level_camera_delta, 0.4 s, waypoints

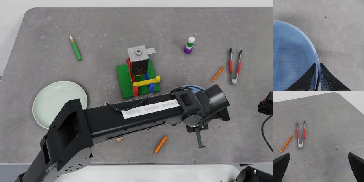R 410 487 227, 32 50 80, 93 0 -37, 84. L 201 625 217, 39 90 19, 12 15 -98, 4. Camera 713, 0 89 46, 100 0 0

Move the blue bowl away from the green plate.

R500500500 L513522500500505499496
